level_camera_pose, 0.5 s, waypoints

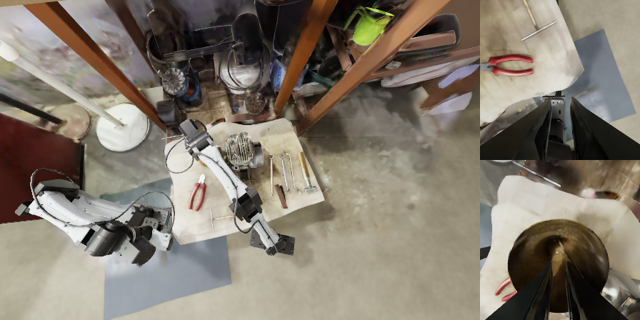R -172 739 246, -18 96 23, 80 1 60, 22. L -314 730 -104, 26 97 -3, -24 3 -97, 30. Camera 877, 0 97 26, 100 0 0
R457685312482596523580501560022 L422683224526597497476503403030

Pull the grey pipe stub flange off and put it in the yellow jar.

R464660307478591534585501553020 L432677229535593512505511401030
